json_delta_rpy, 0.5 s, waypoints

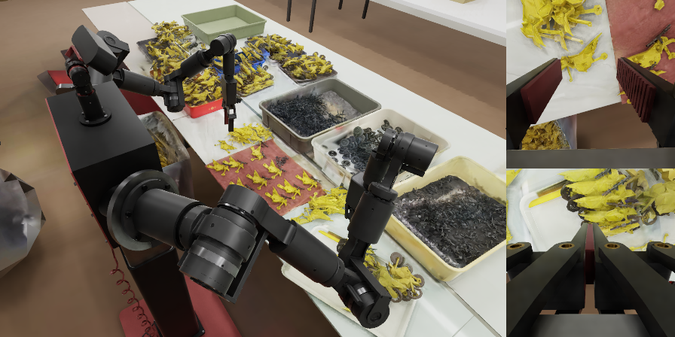R 445 -406 170, 4 2 -100, 4 -100 -2, 0. L 442 317 121, -9 -7 -99, -25 -96 9, 58. Camera -104 -704 956, 40 61 -69, 84 -55 1

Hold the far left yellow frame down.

{"right": {"position": {"x": 0.1, "y": 0.0, "z": 0.0}, "rotation": {"roll": -0.1, "pitch": -0.1, "yaw": -0.2}}, "left": {"position": {"x": 70.8, "y": -127.8, "z": -63.2}, "rotation": {"roll": 1.5, "pitch": -2.8, "yaw": -10.0}, "grip": 0.70}}
